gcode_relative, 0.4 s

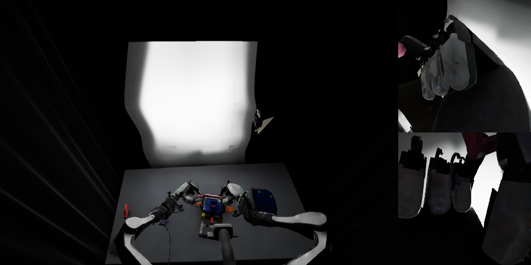R 448 -69 147, 18 87 -45, -98 20 0, 12, tips 31 94 73, 33 55 78, 25 75 10, 40 75 -2, 55 74 -17. L 475 47 118, -18 -95 25, 98 -20 -5, 16, tips 35 -94 68, 35 -51 69, 16 -73 11, 31 -72 -3, 44 -72 -18. Camera -56 55 1193, 70 -2 -71, -4 -100 -2

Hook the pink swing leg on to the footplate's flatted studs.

T1 G91 G1 X5.0 Y-1.5 Z-0.2 A0.3 B0.9 C-0.1 S0.0
T2 G91 G1 X-0.3 Y-0.2 Z-0.1 A0.0 B0.0 C0.0 S0.0
